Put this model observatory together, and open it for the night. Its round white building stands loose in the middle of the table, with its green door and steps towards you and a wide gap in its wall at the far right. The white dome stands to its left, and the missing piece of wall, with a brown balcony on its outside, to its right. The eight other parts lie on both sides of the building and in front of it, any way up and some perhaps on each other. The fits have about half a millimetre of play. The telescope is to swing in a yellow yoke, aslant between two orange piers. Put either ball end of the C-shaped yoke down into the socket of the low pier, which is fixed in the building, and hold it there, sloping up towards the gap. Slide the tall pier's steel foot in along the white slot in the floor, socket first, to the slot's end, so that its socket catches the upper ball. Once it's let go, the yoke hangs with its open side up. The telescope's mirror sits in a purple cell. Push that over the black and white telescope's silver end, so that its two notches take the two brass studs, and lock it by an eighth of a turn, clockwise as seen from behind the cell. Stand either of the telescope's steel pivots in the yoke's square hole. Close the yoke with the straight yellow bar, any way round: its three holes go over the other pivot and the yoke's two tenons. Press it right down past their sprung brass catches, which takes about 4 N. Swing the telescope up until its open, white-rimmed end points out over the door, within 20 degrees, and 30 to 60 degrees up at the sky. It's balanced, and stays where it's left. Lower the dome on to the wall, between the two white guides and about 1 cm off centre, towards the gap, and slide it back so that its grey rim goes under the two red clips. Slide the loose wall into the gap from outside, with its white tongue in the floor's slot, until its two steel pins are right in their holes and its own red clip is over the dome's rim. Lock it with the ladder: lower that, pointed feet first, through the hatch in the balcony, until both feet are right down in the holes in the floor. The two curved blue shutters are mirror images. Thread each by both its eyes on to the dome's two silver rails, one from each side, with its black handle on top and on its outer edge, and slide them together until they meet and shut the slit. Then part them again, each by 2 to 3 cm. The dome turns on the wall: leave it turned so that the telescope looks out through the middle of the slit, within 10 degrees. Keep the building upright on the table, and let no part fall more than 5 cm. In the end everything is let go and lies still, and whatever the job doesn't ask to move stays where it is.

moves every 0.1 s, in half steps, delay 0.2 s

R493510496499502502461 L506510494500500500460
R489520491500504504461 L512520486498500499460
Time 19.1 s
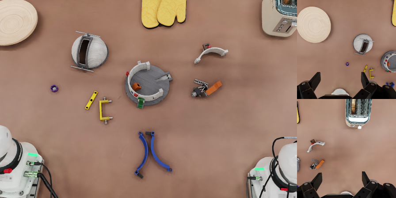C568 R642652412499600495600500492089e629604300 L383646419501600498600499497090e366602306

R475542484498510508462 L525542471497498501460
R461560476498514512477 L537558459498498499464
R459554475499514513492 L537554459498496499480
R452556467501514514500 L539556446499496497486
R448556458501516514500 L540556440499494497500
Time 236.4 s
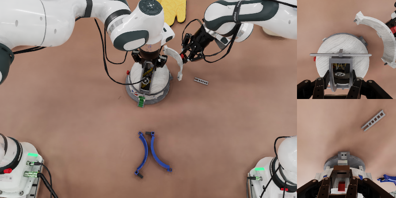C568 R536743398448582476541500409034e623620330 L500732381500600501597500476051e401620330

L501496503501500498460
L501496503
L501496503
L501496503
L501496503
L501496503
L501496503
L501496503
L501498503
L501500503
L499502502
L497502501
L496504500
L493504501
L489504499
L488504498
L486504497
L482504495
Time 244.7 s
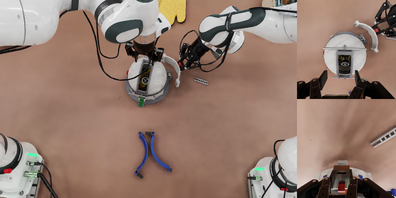C568 R536762399447581477541502409034e623630341 L496718379500600501597500477065e395614323

R503500490
R503502490
R502502492
hold
hold
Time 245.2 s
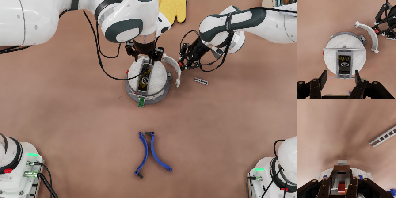C568 R536762399447582477542502409034e623630340 L496717379500600501597500477065e395614323

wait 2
R497500501
R496502500
R490504497
R486506497499500502490
R481506494
R476504494
R480506496
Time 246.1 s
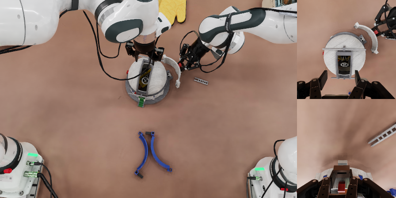C568 R536762398447582477542501409034e622629340 L496718379501600501597499477065e395614323

R479506497
R480506498
R479506500
R479506500
R483506502
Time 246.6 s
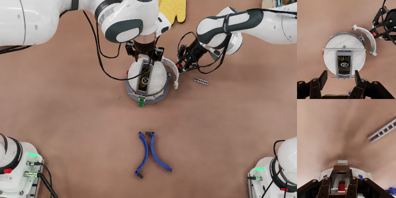C568 R533762396448582476542501409034e621629340 L496718379501600501597499477065e395614323

R485508503
R488508505
R488508505
R490508506
R490508506
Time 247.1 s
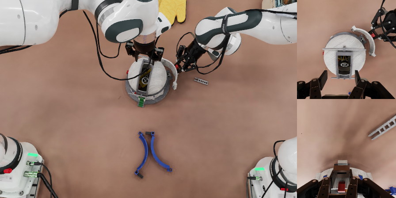C568 R532762396448582476543501410034e621629340 L496718379501600501597499477065e395614323

R491508504
R490508501
R492506502
R492506502
R495504504
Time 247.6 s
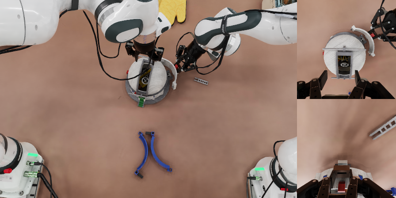C568 R531762396448582477542501409034e620630340 L496718379501600501597499477065e395614323

R495502504
R497498505
R497496505
R497496505
R497496505
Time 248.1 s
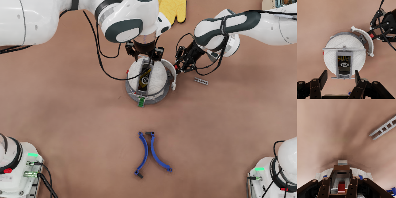C568 R531763396447582477541501409034e620630341 L496718379501600501597499477065e395614323

hold
hold
hold
hold
hold
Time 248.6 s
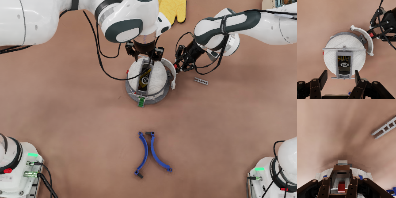C568 R530763397447582477541502409034e620630341 L496718379501600501597499477065e395614323

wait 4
R499500497
R497500496
R496500495
R493500496
R491500495
R491502495
R491502495
R491502495
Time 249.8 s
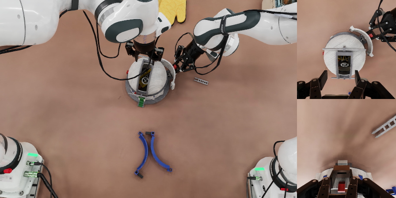C568 R530762396446581477542501409034e620631341 L496718379501600501597499477065e395614323

R489504494
R489504496
R489506496
R488506498
R488506498
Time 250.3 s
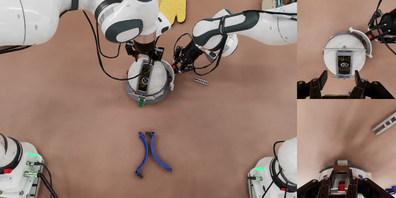C568 R528762395446581476542501409034e620631341 L496718379501600501597499477065e395614323

R489506496
R489506496
R492506498
R494506499
R496506498
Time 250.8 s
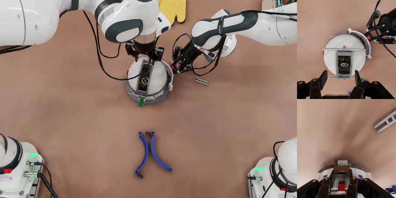C568 R527762394446581476543501410034e619631341 L496718379501600501597499477065e395614323

R498506499
R498506499
R500506500
hold
R504502502
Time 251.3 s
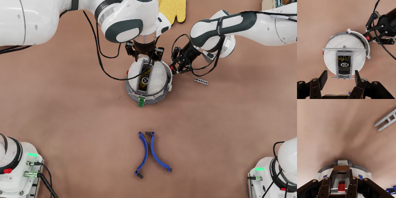C568 R526763394446581476542501409034e619631341 L496718379501600501597500477065e395614323

R505500503
R506500501
R506500501
R506500501
R506500501
R506500501
R506500501500500500514
R506500501500500500505
R506500501500500500505
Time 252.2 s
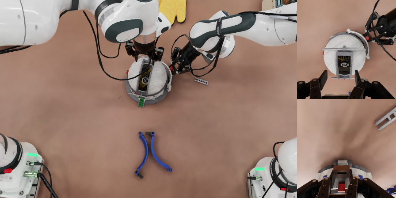C568 R525763394446581476542501409034e619632341 L496718379501600501597500477065e395614323

R504500500
R504498493
R499498493
R499498493
R499498493
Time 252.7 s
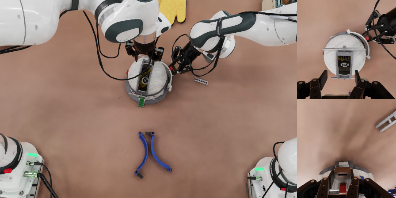C568 R526764395446581477541502409039e619632341 L496718379501600501597500477065e395614323

R499496493
R498496495
R500496496
R501496498
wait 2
R499496502
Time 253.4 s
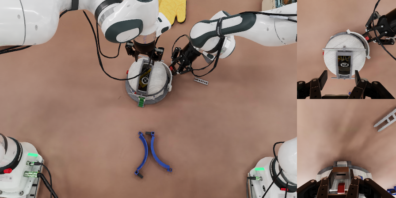C568 R526764394446581476541501409039e619632341 L496718379501600501597500477065e395614323

R497496501
R494496499
R490498497
R489498496
R487500495
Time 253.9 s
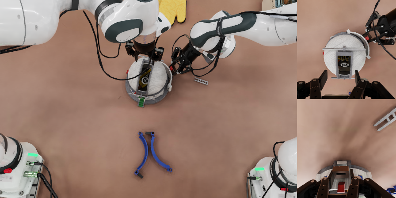C568 R526763394446581476542501409039e619632341 L496718379501600501597500477065e395614323

R485500494
R482502495
R482504495
R482504495
R481506494
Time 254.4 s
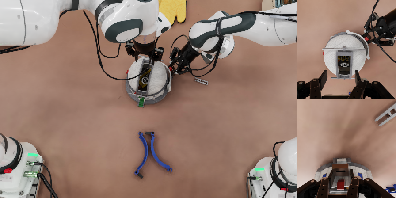C568 R524762393446580476542501409039e619631341 L496718379501600501597500477065e395614323

R479506493
R476506494
R474506493
R471506491
R469506490
R467506489
R466506488
R466506488
R466506488
R468506487
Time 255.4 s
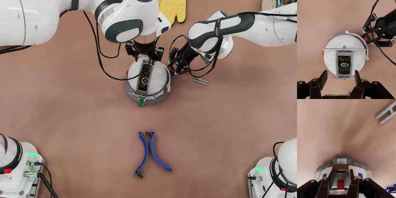C568 R523762393446581476543502410039e618631341 L496718379501600501597500477065e395614323

R470506488
R474506493
R479506493
R482506495
R488506500
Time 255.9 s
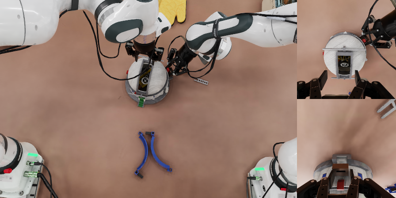C568 R521762391446581476543501410039e617631341 L496718379501600501597500477065e395614323

R497506505
R502506505
R502504505
R502504505500500500507
R502504505500500500507
R502504505500500500506
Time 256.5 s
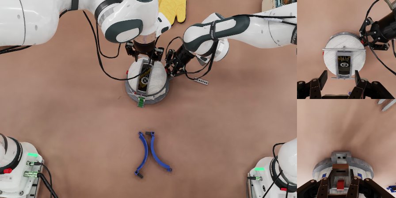C568 R519763390446581476542501409039e615631341 L496718379501600501597500477065e395614323

R501502507
R501500507
R502500505
hold
hold
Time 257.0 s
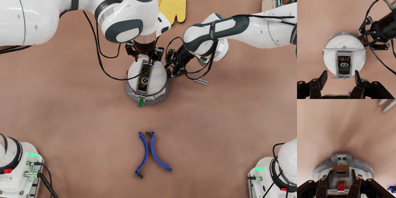C568 R519763391446581476541501409046e615632341 L496718379501600501597500477065e395614323

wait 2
R503496499
R504494500
R510484503
R518474505
R531458510
R544440511
R555432508506492501500
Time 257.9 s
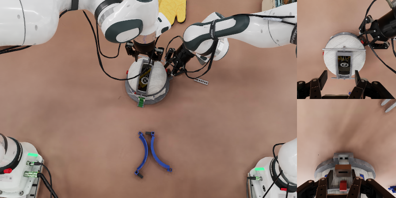C568 R519762392446581477541501409046e616632341 L496718379501600501597500477065e395614323

R562426504511488501500
R562440491520478502500
R564456476524472502500
R565476465531464501500
R564488458534460500500
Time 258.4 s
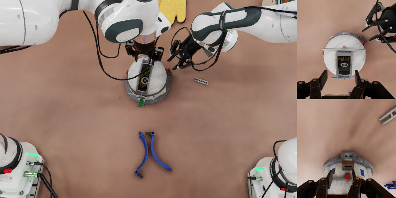C568 R525754397445581478546507411046e620628338 L496718379501600501597500477065e395614323

R565494461537458500500
R566496463539458499500
R567496466539458499500
R567496466540458497500
R569496465540456497500
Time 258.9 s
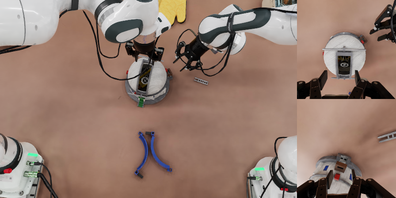C568 R532753394446582481565526428046e624623334 L496718379501600501597500477065e395614323

R569496465541456495500
R569496465541456493500
R571496466541456493500
R571498466541454493500
R571498466540454490500
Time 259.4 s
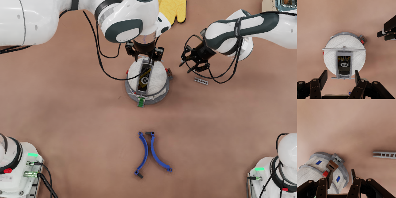C568 R540754392447584486579542455046e628620331 L496718379501600501597500477065e395614323

R571500466540454490500
R571500466540454490500
R571500466541454488500
R573500467539454487500e499462444
R573502467537454486500
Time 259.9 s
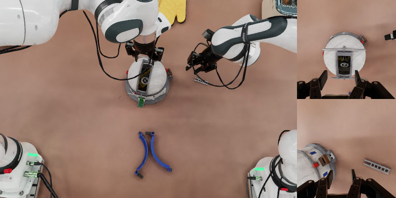C568 R547754389449586492586550489046e632618327 L496718379501600501597500477065e395614323

R573502467538452485500
R570502468538454485500
R571502466538454485500
R573502467536452484500
R576504466537452482500
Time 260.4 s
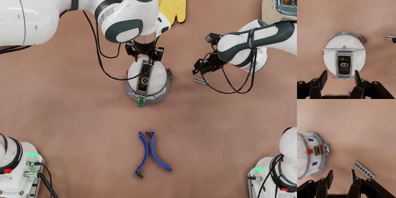C568 R555754387451587497585548524046e635615323 L496718379501600501597500477065e395614323

R575506468537452482500
R575508468536452481500
R573508467536452481500
R573508467535452478500
R573508467535452478500
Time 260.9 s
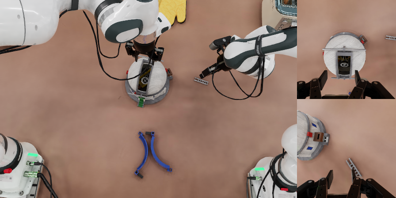C568 R562755385453588502576539553046e639613319 L496718379501600501597500477065e395614323

R573510467535452478500
R562510470525464480500
R559512471523468479500
R553510474522468480500
R552510476523468479500
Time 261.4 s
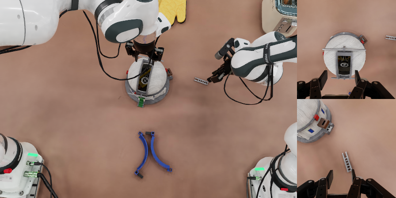C568 R570755382456589508558522578046e644612315 L496718379501600501597500477065e395614323

R547510478518476480500
R547510478515480481500
R547510478517478482500
R548510479518476480500
R545510477514482483500
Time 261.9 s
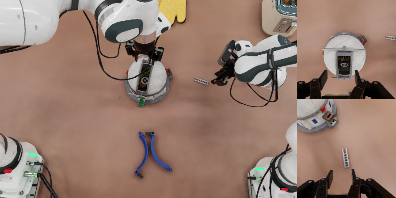C568 R574755381458590510547512588046e645612314 L496718379501600501597500477065e395614323

R542512478512484482500
R541510479512484482500
R536510481511488483500
R535510483509490484500
R532510483506494485500
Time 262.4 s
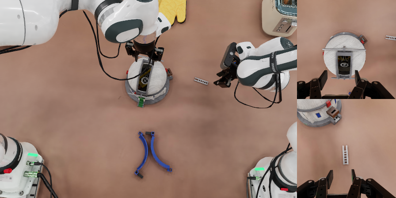C568 R576755380459590512539505592046e647611312 L496718379501600501597500477065e395614323

R530510482506494485500
R529510484506494485500
R529510484505494487500
R528508486505496487500
R523506492503498490500
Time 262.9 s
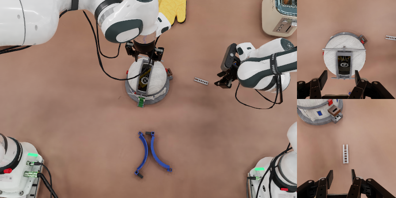C568 R577756379460591513537503593046e646611312 L496718379501600501597500477065e395614323

R515502497502500492500
R506500501
R500498504
R495498504
R492498502
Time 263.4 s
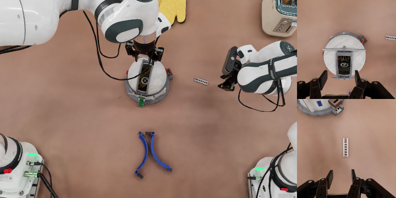C568 R581757377465593514535499594046e643609309 L496718379501600501597500477065e395614323

R492498502
R492498502
R492498502
R492498502
R492498502
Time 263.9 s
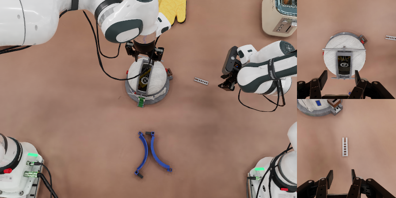C568 R581757377466593514536499593046e642609309 L496718379501600501597500477065e395614323

R492498502
R492498502
R492498502
R493498501
R494500499
R496500500
R496500500
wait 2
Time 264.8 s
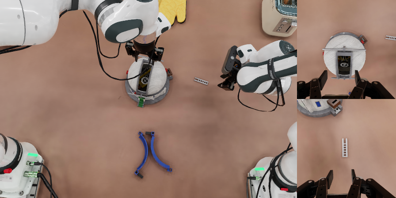C568 R581757378465593514536499593046e642609309 L496718379501600501597500477065e395614323

hold
hold
hold
hold
hold
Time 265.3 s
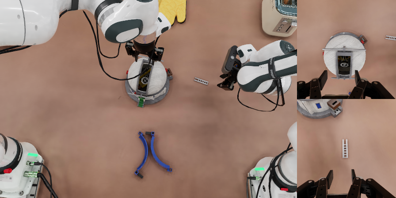C568 R580757378464592514537500593046e643609310 L496718379501600501597500477065e395614323

hold
R500502500
R500502500
R496506503
R493508505
R489510508
R485508510
R485508510
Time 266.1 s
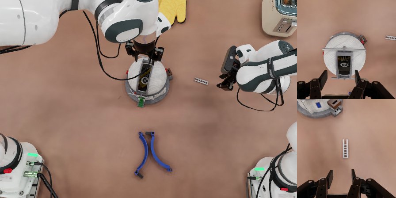C568 R580758378465593513536501593046e642610311 L496718379501600501597500477065e395614323

R484508512
R484508512
R482508513
R482508513
R482508513
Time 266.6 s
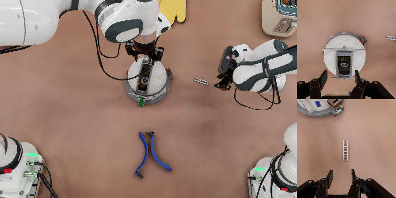C568 R578760379465593512534501594046e640611314 L496718379501600501597500477065e395614323

R482508513503504504500
R481508514503504504500
R481508514503506504500
R481508514503506504500
R481508514504506502500
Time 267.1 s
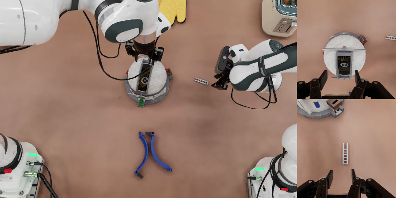C568 R575762380465593512534501594046e638612318 L496718379501600501597500477065e395614323

R481508514
R483508514
R483508514
R486510513
R487512511
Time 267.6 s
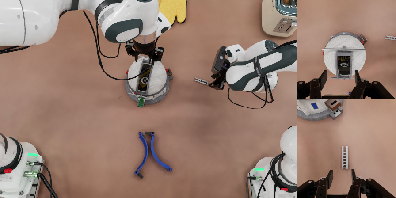C568 R572764381464593512534501594046e637614321 L496718379501600501597500477065e395614323

R487514511
R487516511
R487516511
R488514509
R490514510
